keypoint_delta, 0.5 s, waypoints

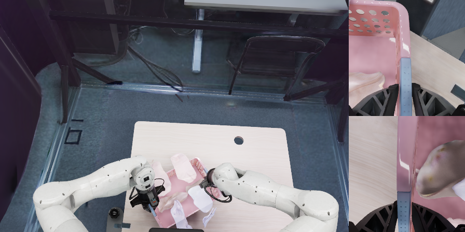R 183 1276 399, -12 94 32, -88 5 -48, 13. L -69 1276 258, 13 92 -38, -87 -8 -48, 14. Camera 1398, 2 88 48, 100 -2 0

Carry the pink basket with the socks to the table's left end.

R489501483499501494521500512 L481500522499502506477499488
